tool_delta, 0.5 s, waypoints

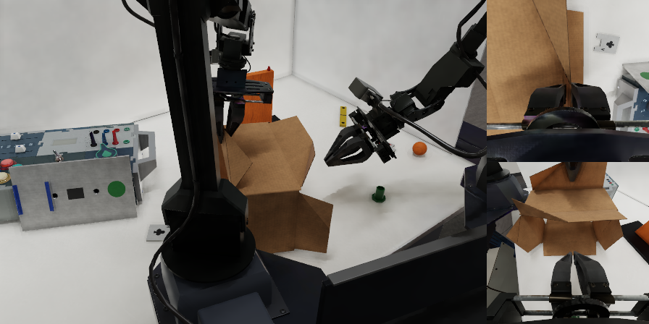R 181 471 712, -81 57 -13, -14 2 99, 0. L -34 399 681, -12 99 -4, -98 -12 -15, 2. Camera 586, 0 56 83, 100 0 0

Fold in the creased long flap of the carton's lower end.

R549520474502499498500 L499501500500500500498
